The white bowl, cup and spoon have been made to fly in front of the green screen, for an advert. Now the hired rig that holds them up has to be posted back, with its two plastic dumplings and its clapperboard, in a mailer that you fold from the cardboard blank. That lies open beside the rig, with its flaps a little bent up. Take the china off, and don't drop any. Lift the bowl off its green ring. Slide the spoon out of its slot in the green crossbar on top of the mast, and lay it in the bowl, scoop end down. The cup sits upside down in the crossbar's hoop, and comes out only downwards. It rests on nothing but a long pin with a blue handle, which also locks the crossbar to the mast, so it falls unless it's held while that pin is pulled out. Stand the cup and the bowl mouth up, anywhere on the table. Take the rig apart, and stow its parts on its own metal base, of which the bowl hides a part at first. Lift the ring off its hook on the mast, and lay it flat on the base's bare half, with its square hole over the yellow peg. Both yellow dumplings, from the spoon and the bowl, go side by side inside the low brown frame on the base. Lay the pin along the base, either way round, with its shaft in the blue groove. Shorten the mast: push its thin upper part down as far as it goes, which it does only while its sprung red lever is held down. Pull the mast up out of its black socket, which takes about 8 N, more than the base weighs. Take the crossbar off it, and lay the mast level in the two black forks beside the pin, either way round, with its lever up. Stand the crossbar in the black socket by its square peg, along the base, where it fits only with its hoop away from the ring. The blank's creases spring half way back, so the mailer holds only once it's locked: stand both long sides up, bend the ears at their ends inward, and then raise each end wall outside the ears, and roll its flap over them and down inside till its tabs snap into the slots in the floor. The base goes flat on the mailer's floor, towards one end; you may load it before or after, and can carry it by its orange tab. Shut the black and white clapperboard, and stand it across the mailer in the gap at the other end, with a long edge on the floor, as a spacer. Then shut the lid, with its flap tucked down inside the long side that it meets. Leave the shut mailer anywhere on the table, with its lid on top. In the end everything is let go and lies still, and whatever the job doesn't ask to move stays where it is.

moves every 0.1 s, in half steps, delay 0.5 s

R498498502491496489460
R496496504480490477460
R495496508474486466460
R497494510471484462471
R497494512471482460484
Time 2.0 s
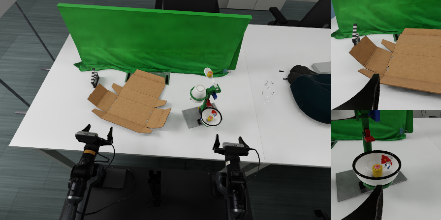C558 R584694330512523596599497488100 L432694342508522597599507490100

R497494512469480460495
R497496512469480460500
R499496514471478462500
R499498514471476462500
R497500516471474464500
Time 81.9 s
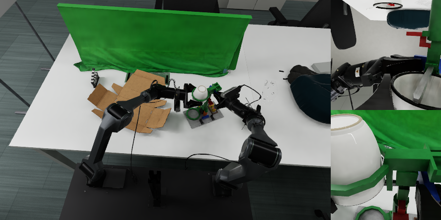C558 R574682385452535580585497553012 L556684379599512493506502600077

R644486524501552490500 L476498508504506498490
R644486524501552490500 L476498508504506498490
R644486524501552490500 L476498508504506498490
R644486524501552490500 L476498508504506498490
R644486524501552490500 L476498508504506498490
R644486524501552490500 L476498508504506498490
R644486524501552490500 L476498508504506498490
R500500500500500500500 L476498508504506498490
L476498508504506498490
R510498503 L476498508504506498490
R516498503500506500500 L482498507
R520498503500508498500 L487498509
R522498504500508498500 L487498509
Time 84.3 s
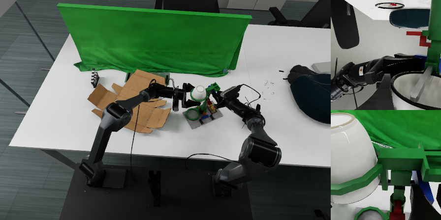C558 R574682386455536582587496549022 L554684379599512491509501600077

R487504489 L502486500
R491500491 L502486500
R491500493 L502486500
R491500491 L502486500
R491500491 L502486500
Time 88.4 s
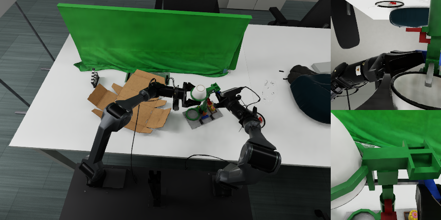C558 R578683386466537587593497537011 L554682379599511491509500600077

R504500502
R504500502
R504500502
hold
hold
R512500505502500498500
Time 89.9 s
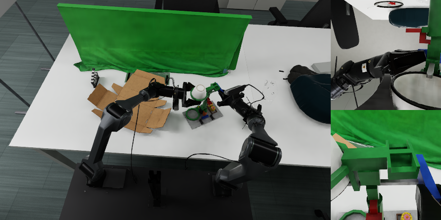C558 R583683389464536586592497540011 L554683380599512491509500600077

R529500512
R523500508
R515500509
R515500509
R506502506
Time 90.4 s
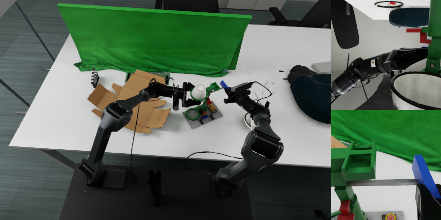C558 R593682394465536586592496539011 L554682380599512491509500600077

R500500504
R498498502500494502500
R500496504500494502500
R500496504500494502500
R500498504
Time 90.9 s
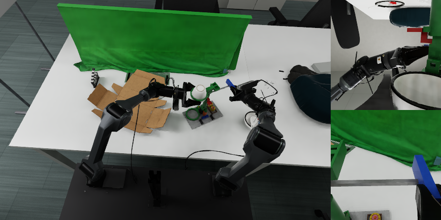C558 R600683396467537587593495537011 L554682379599511491509500600077

R496498502
R492498501
R488498499
R486498497
R486498497
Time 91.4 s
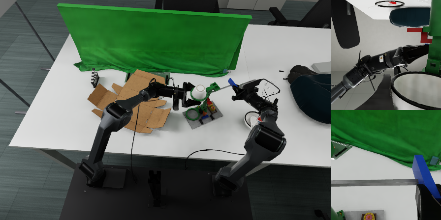C558 R602682398466537587592495538011 L554682379599511491509500600077

R486498497
R488498497
R490498499
R492500499
R494500498
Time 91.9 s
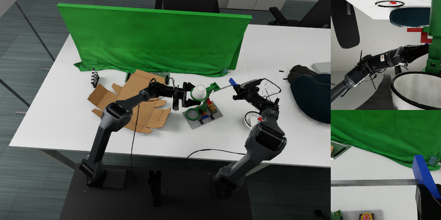C558 R603683398466537586592496538011 L554682379599511491509500600077

R496500498
hold
R498500500500500500490 L496522500500500506490
L494544502501498514490
R507522481 L490560503502498522490
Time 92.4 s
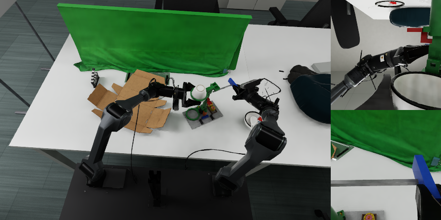C558 R602682398464537586592496540011 L554682379599511491509500600077

R515546463498498500491 L486572501502500530490
R521556454 L484572499502500530490
R523562452 L470564500500500528490
R517570453500500502491 L454556503500500526490
R511566459 L450544503500500524490
R498568466 L434528507499500516490
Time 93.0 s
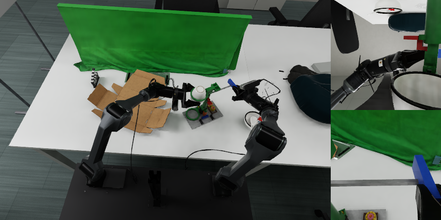C558 R602686395463537585591497541011 L553687380598519492509498600077

R484570471 L422516505499500510490
R478568475 L418510504
R475572480 L424506497506504506490
R469576486 L435508486513506509490
R475558492 L457512481511508509490
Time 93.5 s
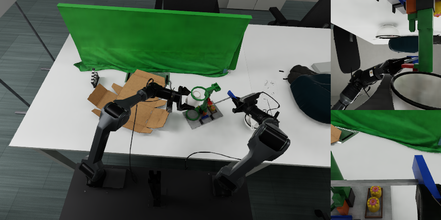C558 R603698386462538584591498542011 L546696381594534492509499600077

R476558500 L476514472519510513490
R476560506 L487518463527512516490
R482546505 L495522460536514522490
R490526501 L501526460540514525490
R496508500 L503530464542514527490
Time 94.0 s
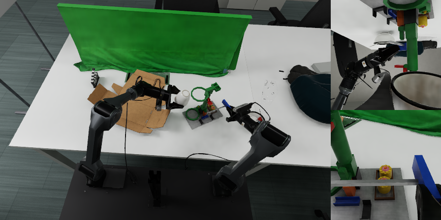C558 R598713381463538585591499541011 L532696382593537494508495600077

R498504500 L502532466544514527490
R498506498 L498532472546514525490
R498506498 L496530476546514525490
R498504498 L495530482546514525490
L495528484546514525490
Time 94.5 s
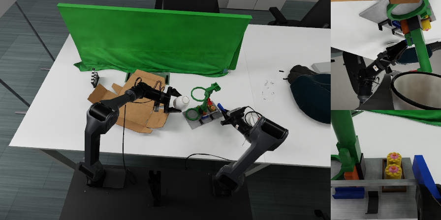C558 R595719382463538585591498541011 L532697375587549497518474595077

L493528486546514525490
L493528488548514523490
L494526494548514523490
L496524496550516523490
L496522498550516521490
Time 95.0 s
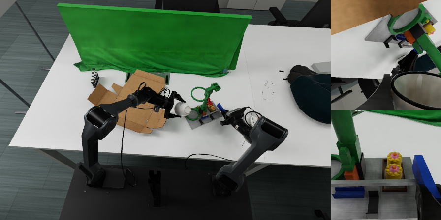C558 R595720382463537585591498541011 L532701370579561505533451581077

L496520500550516521490
L498518502550516521490
L500516502550516521490
L502512502549518519490
L504510502551518518490
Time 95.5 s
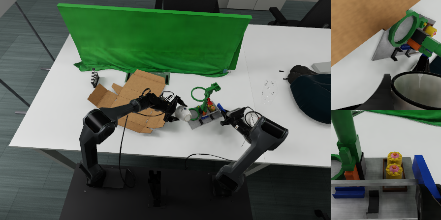C558 R595720382463537585591498541011 L533704368572567518547434558077

L506508502551518516490
L508504501551518516490
L510502501551520514490
L512500499553520514490
L516500497553520514490
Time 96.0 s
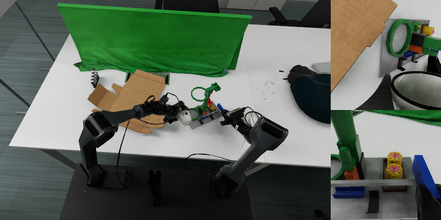C558 R595720382463537585591498541011 L534706368567567531560426530077

L520500493553520512490
L521500490553522510490
L525502486551524511490
L527504482549524511490
L531508478549524511490
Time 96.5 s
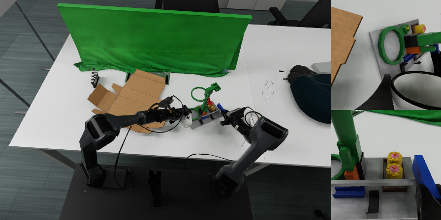C558 R595720382463537585591498541011 L537706367566561543569427498077

L532508472551524509490
L534508470551524507490
L535506461550526505490
L537506457550528505490
L539506449550528503490
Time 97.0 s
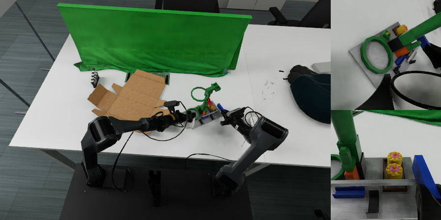C558 R595720382463537585591498541011 L542704364571550551569437465077

L538506443548530503490
L538506435548530501490
L537508429548532499490
L535510421546532497490
L534512415546534495490
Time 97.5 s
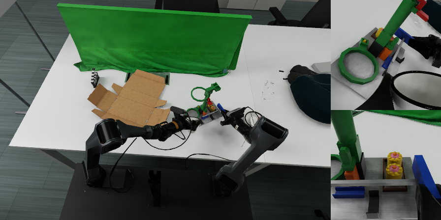C558 R595720382463537585591498541011 L549704357578535552562454436077

L530512412542534493490
L524512416537532491490
L517512427530526492490
L512512437524522492490
L506512445520518495490
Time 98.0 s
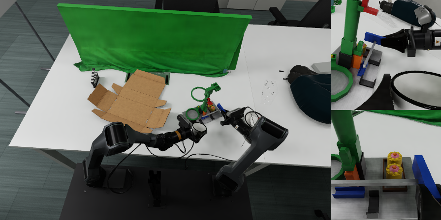C558 R595720382463537585591498541011 L557704344588520543547476415077

L503514452516516495490
L501514458514514497490
L501514464512514497490
L502512466510512497490
L500512468510512497490
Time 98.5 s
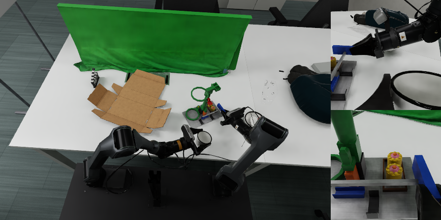C558 R595720382463537585591498541011 L561705332595508532532491406077

L500514466508512497490
L500514468508512499490
L498514474506510500490
L497512480504508500490
L497512484504506500490
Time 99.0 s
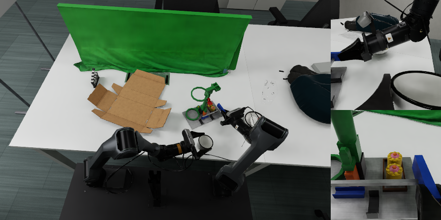C558 R595720382463537585591498541011 L562705327596504527527496404077

L497512484
L497512484
L497512486
L497510488
L499506492
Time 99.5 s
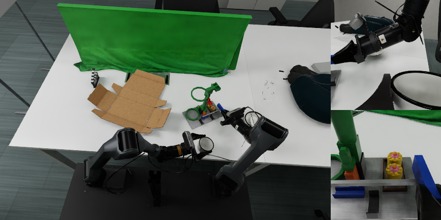C558 R595720382463537585591498541011 L562705325597503524524498403077

L500502496
hold
hold
hold
R500504502 L499506518500496500490
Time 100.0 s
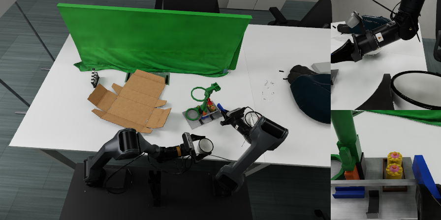C558 R595720382463537585591498541011 L562707323598502522522500402077

R498508504 L498510534500492500490
R498508504 L500508532500494500490
R498508504502498500491 L501502538500492498490
R496506504 L505498538500492498490
R498504506 L505496538500492496490
R500502506 L504496530500494496490
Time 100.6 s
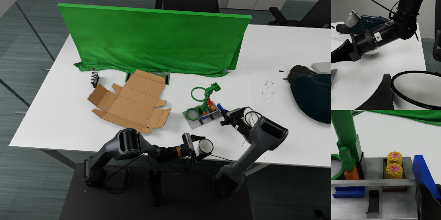C558 R595721382463538585591499541011 L561708324597503522522500402077

R500498506 L504500524
R502496506 L503502520
R502496506 L505502518
R502496506 L505502514
R502496506 L505504510
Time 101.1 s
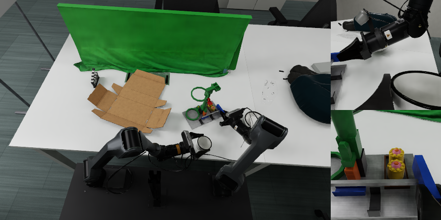C558 R594723382462538584591500541011 L561710329596504526526500403077

R502496504 L505504510
R502498504 L505498510
L505494508
L503494508
L503494510
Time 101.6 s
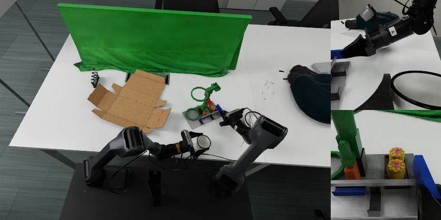C558 R594723382462537585591499541011 L561713331596504527527500404077

L503494508
L503494508
L503494508
L502496506
L500496504
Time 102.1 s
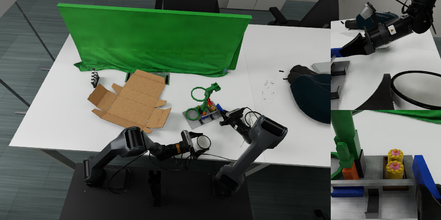C558 R594722382462537585591498541011 L561714331596503527527500404077

L500496502
L500496500
L500496500
L500496500
L500496500
hold
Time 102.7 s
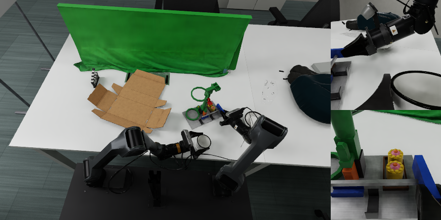C558 R594723382462537585591498541011 L562714332596503527527500404077

L500496500
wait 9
R498506500 L500498500
R498512500 L500500500500498500490
R500514500 L500502500
R500514500 L500504500
R500514500 L500506500500500502490
R500514500 L500506502
R500508500 L500506500
L500506498
L500506500
L500506500
L500506500
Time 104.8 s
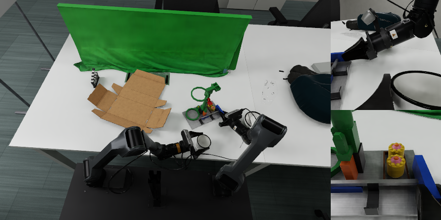C558 R594726382462537585591499541011 L562714332596503527527500404077

L500506500
L500506500
L500506500
L500506500
L500506498
L500506498
L500506500
L500504500
L500504500
L500506500
L500506500
L500504500
L500504500
L500504500
L500506500
L500504500
L500504500
L500504500
L500504500
L500504500
R500500500500500500517 L500504500500498502523
R500500500500500500517 L500504500500498502523
R500500500500500500512 L498504502498500502519
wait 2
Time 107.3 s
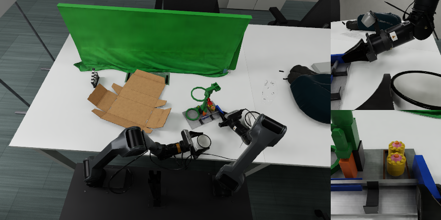C558 R594726382462537585591498542011 L562714332596502527527500404077

L500496498
L500496498
R508484477 L473488492498500506500
R519466457 L447478484497500514500
R517464455 L449478486497500514500
